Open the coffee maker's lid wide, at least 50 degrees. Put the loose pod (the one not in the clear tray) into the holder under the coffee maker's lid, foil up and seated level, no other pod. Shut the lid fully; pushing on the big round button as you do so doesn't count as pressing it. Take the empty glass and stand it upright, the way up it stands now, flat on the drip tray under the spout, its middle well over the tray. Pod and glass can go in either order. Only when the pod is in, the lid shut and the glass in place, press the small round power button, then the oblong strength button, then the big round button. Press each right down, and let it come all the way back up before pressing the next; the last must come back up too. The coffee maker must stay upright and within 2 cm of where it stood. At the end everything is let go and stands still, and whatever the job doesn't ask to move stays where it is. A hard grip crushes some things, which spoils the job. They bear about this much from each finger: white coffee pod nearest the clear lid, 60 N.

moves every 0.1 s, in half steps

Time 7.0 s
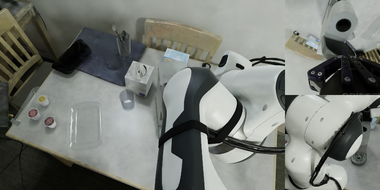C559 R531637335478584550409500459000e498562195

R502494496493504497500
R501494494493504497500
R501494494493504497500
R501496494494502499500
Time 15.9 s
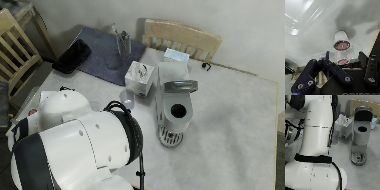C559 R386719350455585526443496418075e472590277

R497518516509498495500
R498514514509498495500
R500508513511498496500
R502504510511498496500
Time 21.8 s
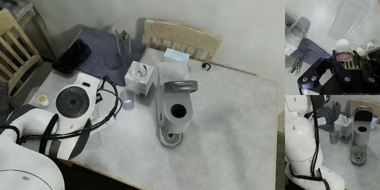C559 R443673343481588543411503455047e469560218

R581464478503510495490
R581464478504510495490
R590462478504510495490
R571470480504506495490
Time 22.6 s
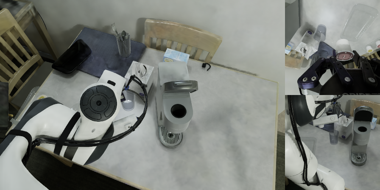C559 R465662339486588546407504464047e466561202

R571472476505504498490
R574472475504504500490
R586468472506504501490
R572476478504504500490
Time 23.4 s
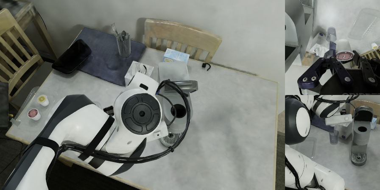C559 R484653332485586549405501469047e465564192

R579484477505502498490
R584486475505502498490
R597486472507502499490
R582492476506502496490
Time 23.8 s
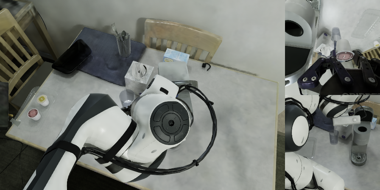C559 R495649329483584551404499471047e466565189

R584494475506502496490
R587496474506502496490
R598494469506502496490
R582498474506502496490
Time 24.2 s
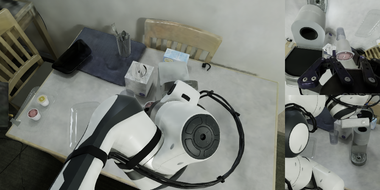C559 R506647326483582554404498473047e467565188

R586500472507502494490
R589502471507502494490
R599502467509504495490
R582504472507502494490
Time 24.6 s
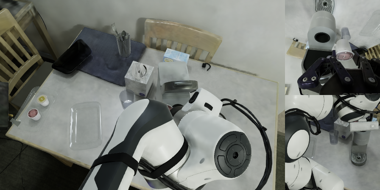C559 R517646323483580558403498475046e468565187

R584506471511504496490
R588508472512504497490e500496513
R580510475512504497490e501494516
R567516489514504498490
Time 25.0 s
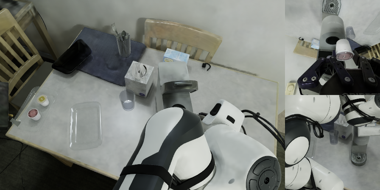C559 R527646319483576563403498477046e469564187

R550520506516504499490
R531532532512502499490
R521540550509502495490
R517542554503502493490
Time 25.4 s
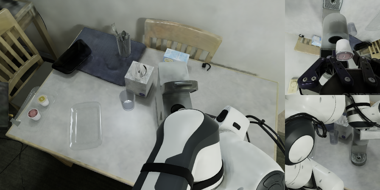C559 R528648321481571567403496477046e472563189

R516540556502504492490
R521534554500504491490
R523528550500504491490
R524526544500504491490
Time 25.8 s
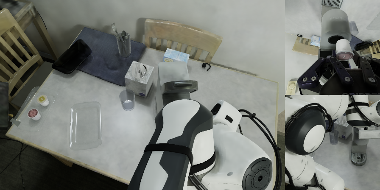C559 R527651327481571568403496477046e477561194

R522524539500504491490
R523520531500504491490
R522520528501502489490
R522518528501502489490
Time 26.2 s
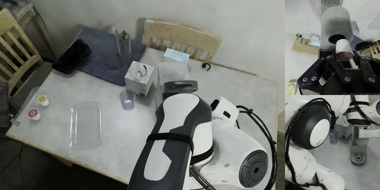C559 R527653330481571567403496477046e479560198

R520520529501504489490
R520520529500504491490
R521520525500504491490
R522518519500504491490
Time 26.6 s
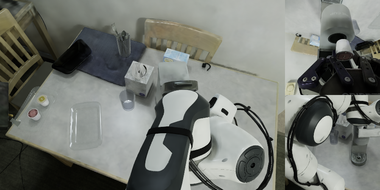C559 R526653332481571567403495477046e480560200

R524516515501504489490
R525514514501504489490
R523512513501504489490
R523512513501504489490
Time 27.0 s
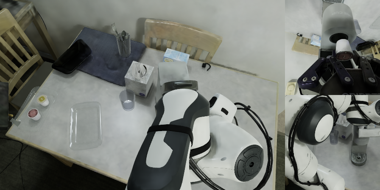C559 R527654333482571568403497478046e480560201

R517514510499502493490
R515512507
R513506501
R509500500
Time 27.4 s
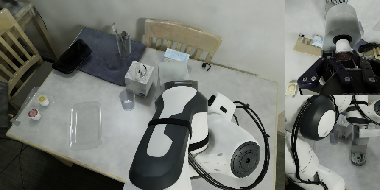C559 R529656334485572567402500478046e480559204

R505496498
R499496497
R496496498
R495498497
R495498497
R495498496
R497498496
R497498496
R497498496
R497498496
R497498496
R497498496
R497498496
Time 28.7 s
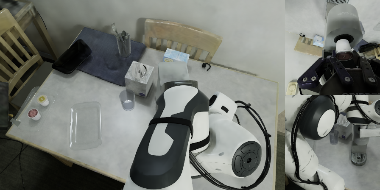C559 R530655334485572568402500478046e480559204

R497498496
R497500496
R499502497
hold
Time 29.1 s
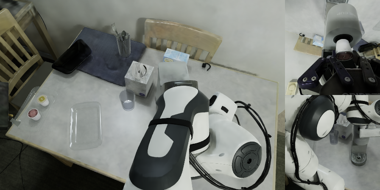C559 R529655334484572568402500478046e480559204

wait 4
R502504496
R503510495
R503512495
R504514497496500498490
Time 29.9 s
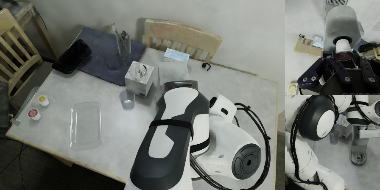C559 R529656333484572567402499479046e480559203

R504518502495500496490
R503518504494500495490
R504524506489500495490
R505528509487500494490
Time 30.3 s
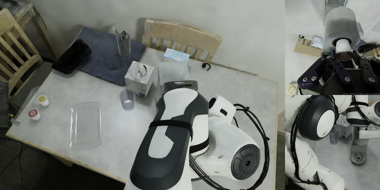C559 R529657333484573567402498478046e480559204

R507532510485500493490
R508532511484500492490
R512532512484502492490
R511530514484502492490
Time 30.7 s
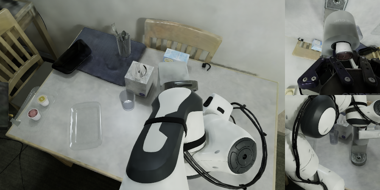C559 R528660333484576564403499477046e480559205

R511532514485502493490
R508534515485502493490
R509534513485502493490
R509536513487502494490
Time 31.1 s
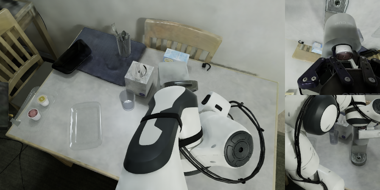C559 R528662333486578560402499478046e481559208

R508536512489500495490
R508536511491500496490
R507536510491500496490
R507538510491500496490
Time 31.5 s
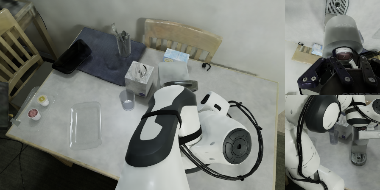C559 R528664333486579559402499478046e482559210

R500500500500500500490
hold
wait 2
R500500500500500500518
R500500500500500500518
